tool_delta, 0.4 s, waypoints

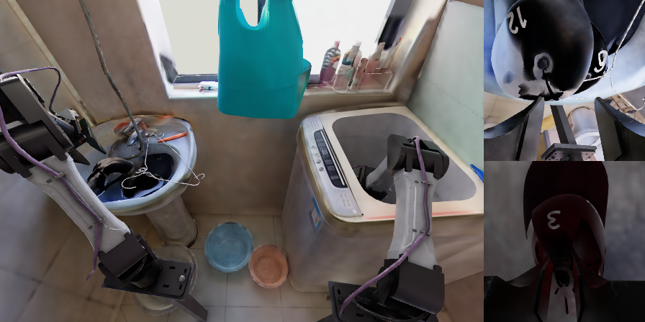R 464 827 465, 17 92 36, 98 -12 -16, 23. L -496 448 464, 15 94 31, 82 -30 48, 57. Camera 1034, -3 73 69, 100 3 0

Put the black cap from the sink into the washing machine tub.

R476486539503502502477 L525478501508508496501
